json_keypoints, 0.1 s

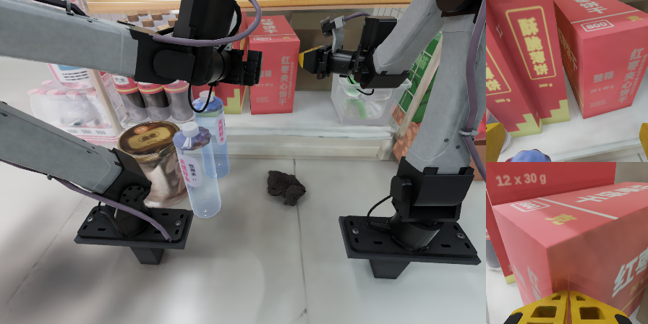R 430 -94 170, 54 84 -6, 84 -55 -3, 0. L 280 84 212, 94 -12 -31, -15 -99 -7, 94. Camera -264 5 410, 74 8 -67, 8 -100 -4
{"right": {"points": [364.6, -194.3, 177.2, 421.5, -88.4, 170.0, 438.2, -99.3, 169.3]}, "left": {"points": [166.7, 98.9, 249.5, 271.1, 27.7, 208.6, 288.5, 140.1, 216.3]}}

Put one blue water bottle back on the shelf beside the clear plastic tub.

{"right": {"points": [332.2, -208.2, 185.7, 397.0, -107.1, 176.8, 412.8, -119.2, 176.4]}, "left": {"points": [158.2, 129.3, 284.6, 259.3, 53.3, 244.0, 280.0, 165.2, 245.6]}}
